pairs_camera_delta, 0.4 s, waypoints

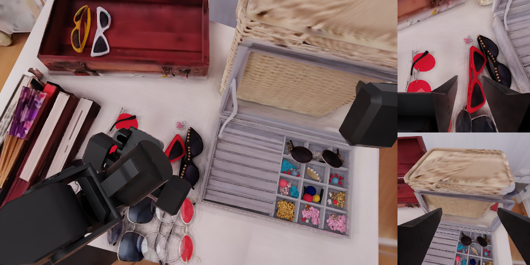R 245 -49 301, 2 -58 81, 99 9 4, 86. L -92 56 487, 20 -21 96, 87 49 -8, 36. Camera 557, 7 -28 -96

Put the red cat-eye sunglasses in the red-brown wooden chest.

R: position x=+0 y=+0 z=+0 rotation rx=-0.1 ry=+0.0 rz=-0.1 | L: position x=+6 y=+15 z=+0 rotation rx=+0.0 ry=+0.5 rz=+0.9
